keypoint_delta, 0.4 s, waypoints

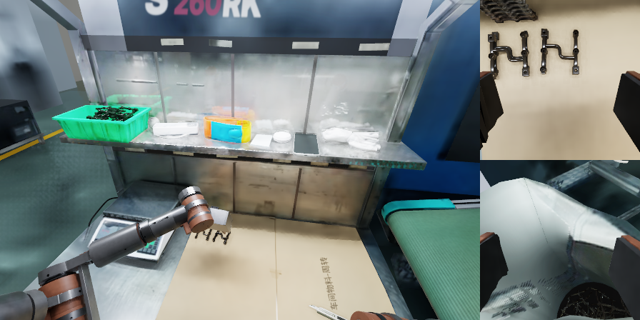R 509 794 136, 53 53 67, 73 12 -67, 64. L -84 593 598, 13 86 49, 97 0 -25, 67. Base. Camera 714, 0 47 88, 100 -1 0

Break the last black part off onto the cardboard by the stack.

R503442489485521496497521484 L500500500496499501505499499
